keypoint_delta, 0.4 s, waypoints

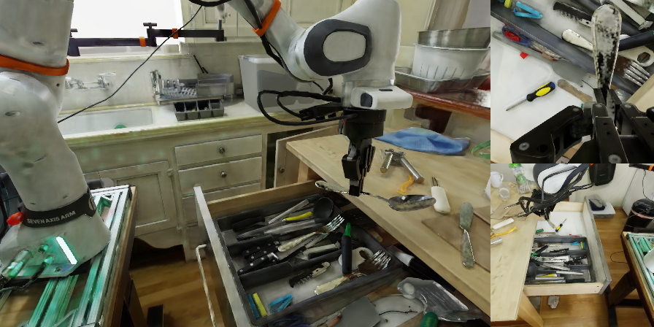R 232 295 450, 1 98 -18, 65 13 75, 10. Camera 371, 0 46 89, 100 1 0

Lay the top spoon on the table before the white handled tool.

R617510529483504529480501499
